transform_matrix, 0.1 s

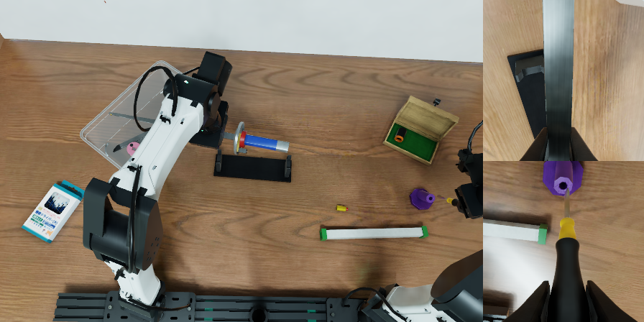R 226 -437 174, 6 -5 -100, 21 -97 7, 24. L 379 122 181, 24 -9 -97, 95 -18 25, 14. Camera -23 57 933, 41 0 -91, 4 -100 2
right matrix: 0.975 0.215 0.063 0.226 0.218 -0.974 -0.055 -0.437 0.050 0.067 -0.997 0.174; gripper: 0.024
left matrix: 0.195 0.952 0.236 0.379 0.980 -0.178 -0.089 0.122 -0.043 0.248 -0.968 0.181; gripper: 0.014

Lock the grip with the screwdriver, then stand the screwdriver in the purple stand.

right matrix: 0.979 0.201 0.036 0.222 0.203 -0.977 -0.063 -0.434 0.023 0.069 -0.997 0.166; gripper: 0.011
left matrix: 0.160 0.971 0.180 0.379 0.986 -0.151 -0.064 0.124 -0.035 0.187 -0.982 0.176; gripper: 0.000
